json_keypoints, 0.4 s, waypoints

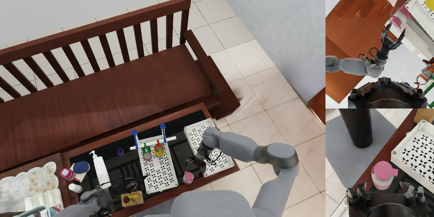R 326 -110 92, -40 29 -87, 58 81 0, 77. L 282 139 265, 41 -91 1, 67 29 -69, 0. Camera 65 52 1461, 44 -1 -90, -3 -100 -1
{"right": {"points": [373.9, -144.1, 196.5, 297.3, -149.1, 92.3, 353.8, -70.1, 92.2]}, "left": {"points": [233.1, 248.2, 264.5, 288.8, 141.6, 258.5, 275.5, 135.7, 272.2]}}

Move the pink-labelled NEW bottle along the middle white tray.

{"right": {"points": [352.6, -128.4, 150.0, 276.1, -133.1, 45.8, 332.1, -54.8, 45.7]}, "left": {"points": [233.3, 248.5, 264.2, 289.0, 141.8, 258.5, 275.6, 136.0, 272.2]}}
